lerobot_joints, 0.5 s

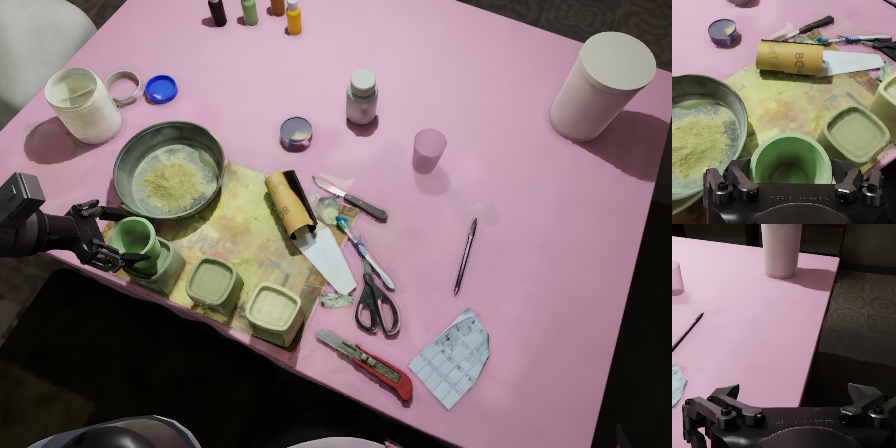R joints -117 70 70 137 25 -30 -30, 305 -327 176, 79 22 -58, 28 -96 2, 103. L joints 140 -38 -99 -106 -34 20 60, 254 505 167, 46 -34 -82, -59 -81 0, 79. Camera 91 72 971, 36 17 -92, 41 -91 0
{"right_j1.pos": -117.1, "right_j2.pos": 69.8, "right_j3.pos": 70.2, "right_j4.pos": 136.7, "right_j5.pos": 25.3, "right_j6.pos": -29.8, "right_j7.pos": -30.3, "right_grip.pos": 100, "left_j1.pos": 139.6, "left_j2.pos": -38.3, "left_j3.pos": -99.4, "left_j4.pos": -106.1, "left_j5.pos": -34.4, "left_j6.pos": 19.9, "left_j7.pos": 59.9, "left_grip.pos": 76}

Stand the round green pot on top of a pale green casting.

{"right_j1.pos": -117.1, "right_j2.pos": 69.8, "right_j3.pos": 70.2, "right_j4.pos": 136.7, "right_j5.pos": 25.3, "right_j6.pos": -29.8, "right_j7.pos": -30.3, "right_grip.pos": 100, "left_j1.pos": 138.6, "left_j2.pos": -37.7, "left_j3.pos": -94.8, "left_j4.pos": -105.1, "left_j5.pos": -33.9, "left_j6.pos": 17.7, "left_j7.pos": 56.7, "left_grip.pos": 36}
